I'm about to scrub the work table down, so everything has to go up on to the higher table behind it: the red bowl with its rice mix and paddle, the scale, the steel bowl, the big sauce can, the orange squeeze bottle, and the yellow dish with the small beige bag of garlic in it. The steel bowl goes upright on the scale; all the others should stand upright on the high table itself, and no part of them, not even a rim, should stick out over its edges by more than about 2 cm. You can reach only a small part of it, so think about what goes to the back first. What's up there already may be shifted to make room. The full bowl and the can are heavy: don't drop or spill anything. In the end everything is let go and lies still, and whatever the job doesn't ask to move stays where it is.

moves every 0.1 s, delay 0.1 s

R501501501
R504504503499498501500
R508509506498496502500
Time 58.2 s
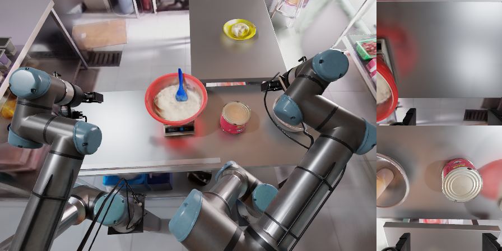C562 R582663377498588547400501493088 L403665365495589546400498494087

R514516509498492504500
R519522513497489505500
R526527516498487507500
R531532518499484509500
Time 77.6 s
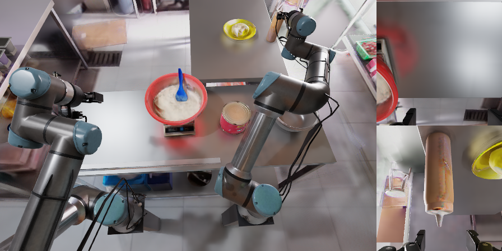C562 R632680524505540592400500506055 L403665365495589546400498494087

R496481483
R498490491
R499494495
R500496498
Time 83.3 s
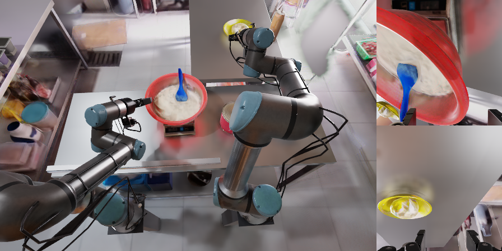C562 R558686480485560578401495485054 L444710397537564567410542509087

R421533409490491499500
R418540394489490499500
R442530421492492499500
R440536409491491498500
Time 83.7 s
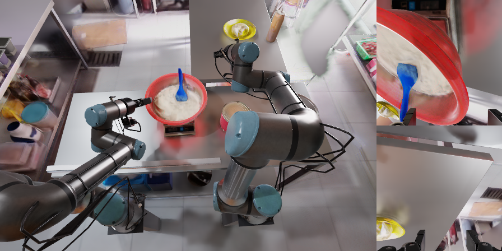C562 R538694457479567571403494477054 L444710397537564568410542509087

R442539402490491498500
R444542397490491498500
R451540404491492498500
R464532424493493498500
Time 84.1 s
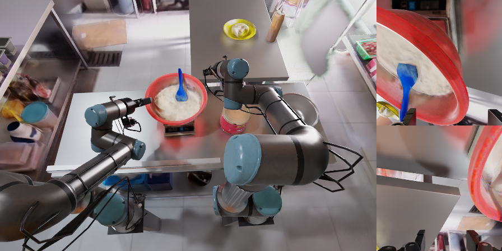C562 R524702435475573564405493470054 L444710397537564568410542509087

R477522449495496499500
R487514469497497499500
R494508484
R497505492
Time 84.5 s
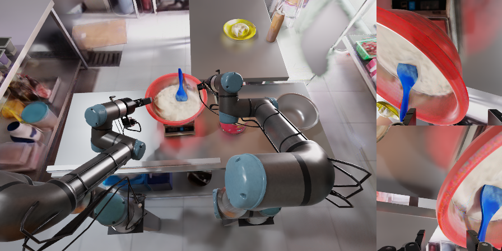C562 R517708420473576560406493467054 L444710397537564568410542509087

R499503496
R499503497
R499502498
hold
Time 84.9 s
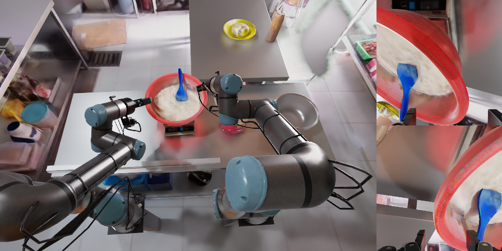C562 R517709419473576559406493466054 L444710397537564568410542509087

hold
hold
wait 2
R501506502 L501506501500500500467
R501511503 L502511502500501501467
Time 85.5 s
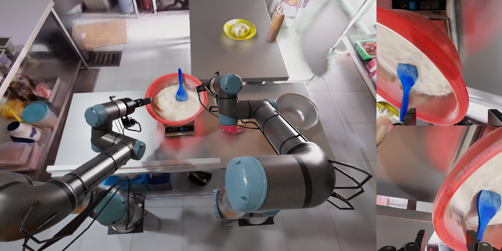C562 R517709418473576559406493466054 L444710397537564567410542509087

R501516504 L503516503500501501467
R501519504 L504518504
R501520504 L504519504500500500476
R500519503 L504518503500500500492
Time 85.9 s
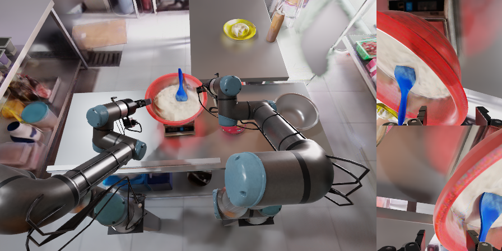C562 R517713419473576559406493466054 L444713398537564567409541510055

R500517503499501500500 L504516503
R500515503 L504514503
R499513504 L504512504
R499512504 L504511504
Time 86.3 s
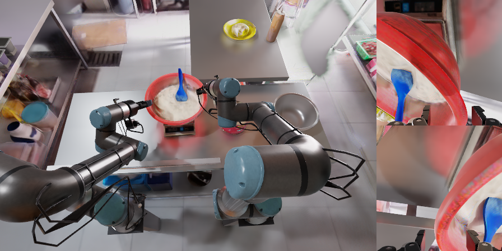C562 R517717420474576559406493466054 L445717399537564567410542509055

R498511505 L504510505
R498510504 L504509504
R498509504 L503508504
R498508504 L503507504
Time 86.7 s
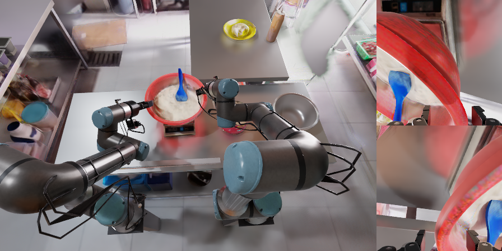C562 R516719421474577559406493467054 L446719400537564567410541509055

R499508504 L503506504
R499507504 L503505504
R499506503 L503505503
R499505503 L503504503
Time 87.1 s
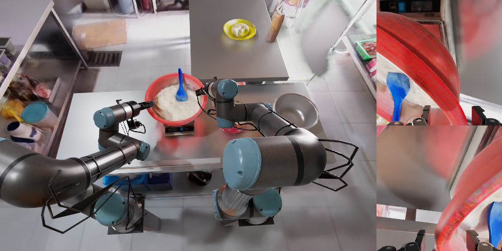C562 R516721422474577558406493467054 L446721401536564567409541509055

R499505503 L503503503
R499504503 L502503503
R499504503 L502503503
R499504503 L502503503
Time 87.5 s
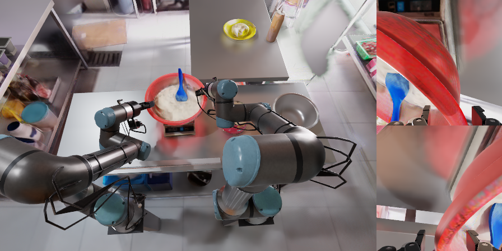C562 R516722422474577558406493467054 L447722401536564567409541509055

R499503503 L502503503
R499503503 L502503503
R499503502 L502502502
R499503502 L502502502
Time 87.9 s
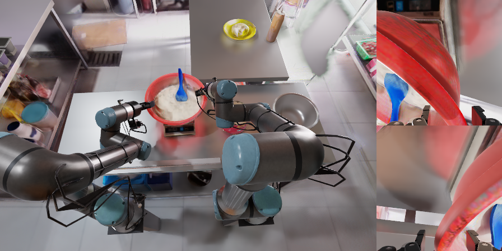C562 R516723423474577558406493467054 L447723402536564567409541509055

R500503502 L502502502
R500503503 L503502503
R500503502 L502502502
R500502502500500500460 L502501502500500500460
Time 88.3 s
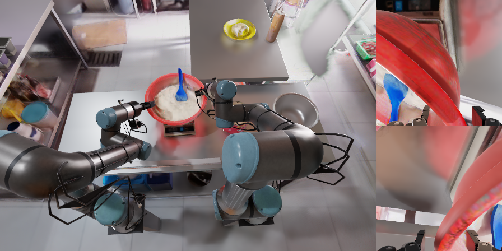C562 R516724423474577558406493467054 L447724402536564567409541509055

R500501502500500500460 L502501501500500500460
R500500501500500500460 L501500501500500500460
hold
R500500501500500500460 L501499501500500500460
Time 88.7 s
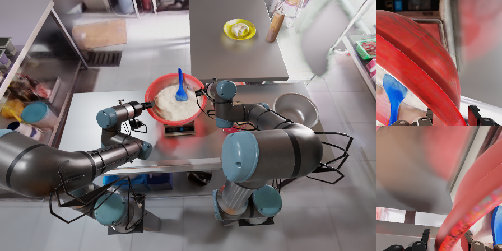C562 R516724423474577558406493467027 L448723403537564567410542510030

R500500501500500500473 L500501500500500500470
R503500502500501500482 L498502500499500501475
R503500502501501500482 L498502500499500501475
R503500502501501500482 L498502499499500501475
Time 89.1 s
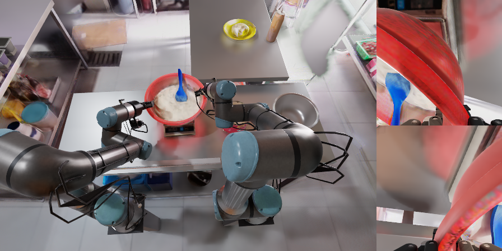C562 R515724423473577558406493466019 L448723403537564567410542510025

R503499501 L498502499
R503500501 L498502499
R503500500 L498502499
R503500500 L498502499
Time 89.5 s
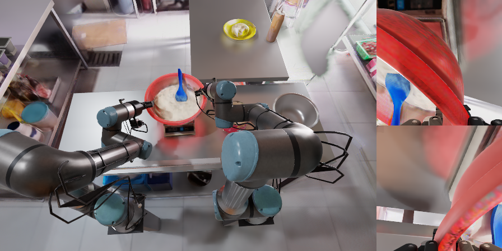C562 R515724423473576559406493466019 L448723403537564567410542510025

R503500500 L498502499
R503500500 L498502499
R503500500 L498502499
R503500501 L498502499
R503500501 L498502499
R503500501 L498502499
R503500501 L498502499
R503500500 L498502499
R503497500 L498499499
R503494500 L498496499
R503488500 L498490499
R503482501 L498484499
R503482502 L498484500
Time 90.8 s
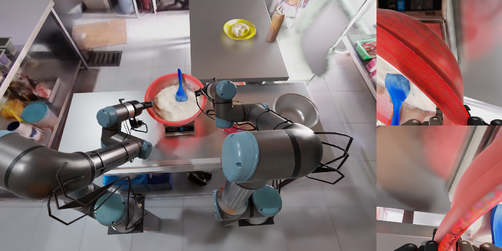C562 R515724423473577558406493466019 L448723403537565566409541510024

R502485502 L498487500501500500478
R502489502 L498491500501500500478
R502493502 L498495500501500500478
R502495502 L498496500
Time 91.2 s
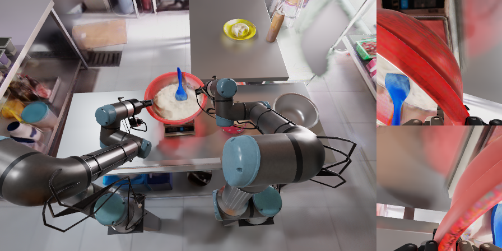C562 R515721423473577558406492466019 L448720403537565567409541510022

R502496502 L498497500
R503496501 L498498501
R503496501 L498498501
R506485504 L501487503
R509474506 L504476505
R513472509 L508473508
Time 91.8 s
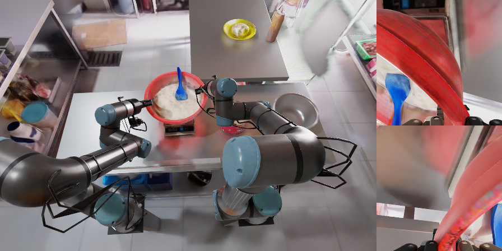C562 R515719423473577558406492466018 L448718403537565567410541510022

R516473511 L512475510
R518477513 L514479511
R519480513 L515482512
R520482514 L515484513
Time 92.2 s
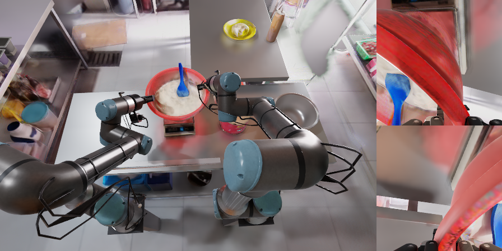C562 R518714425473577558406492466018 L452713405537565567410541510023

R519484514 L515485513
R520486514 L515488513
R521489515 L516491514
R522491515 L517493514
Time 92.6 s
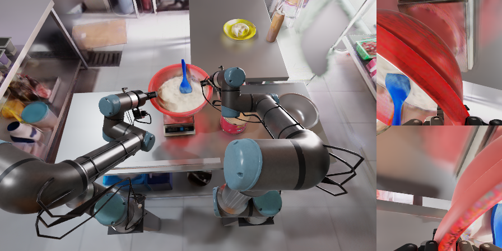C562 R522711428473577558406492466018 L455710408537565567410541510023

R523493516 L518495515
R523494516 L518496515
R523495516 L518497515
R523495516 L518497515
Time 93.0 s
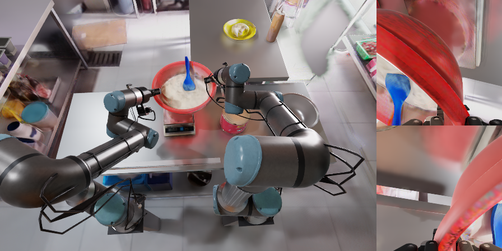C562 R527709432473577558406492466018 L460709412537565567410541510023

R522495516 L517497515
R522496516 L517497515
R522496516 L518497515
R523496516 L518498515
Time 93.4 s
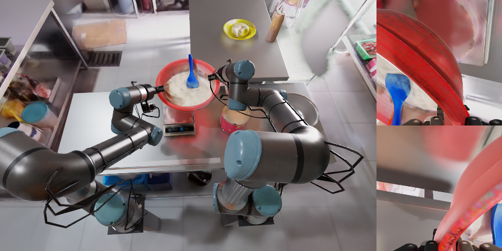C562 R531709436473577558406492466018 L465708415537565567410541510023

R523496516 L518498515
R523496516 L518498515
R523496516 L518498515
R523496516 L518498515
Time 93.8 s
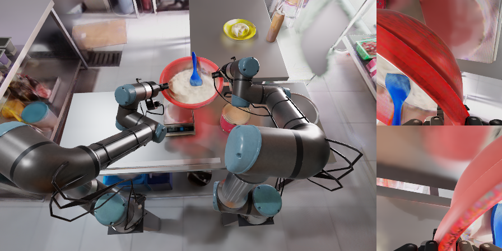C562 R536708439473577558406492466018 L469708419537565567410541510023

R522497515 L518498515
R523497515 L518498515
R523497516 L518498515
R523497516 L518498515
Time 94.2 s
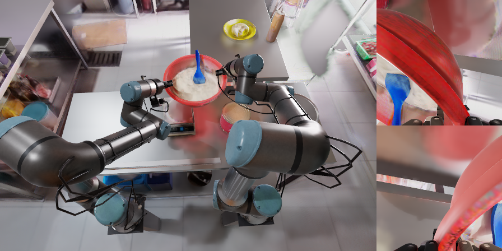C562 R540708442473577558406492466018 L474707422537565567410541510023

R523497516 L518498515
R523497516 L518498515
R523497516 L518499516
R523497516 L518499516
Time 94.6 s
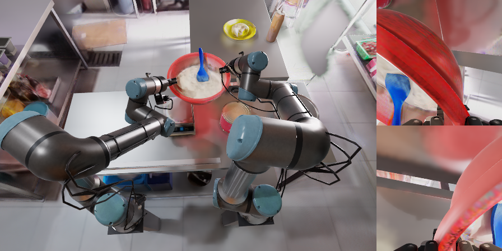C562 R546708446473576558406492466018 L479707426537565567410541510023

R522497515 L518499515
R522497515 L518499515
R522497515 L518498515
R523497516 L518498515
